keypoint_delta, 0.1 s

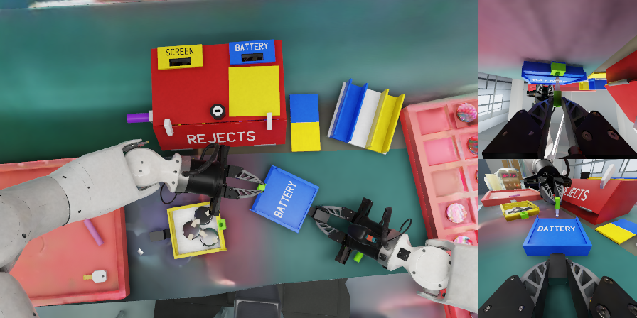R 139 856 -50, -78 50 37, 43 0 90, 22. L 2 796 14, 93 35 -13, 14 0 99, 13. Camera 868, -5 99 9, 100 5 0

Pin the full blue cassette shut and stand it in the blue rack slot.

R500500500506500514493500486 L500504500498500487502500512
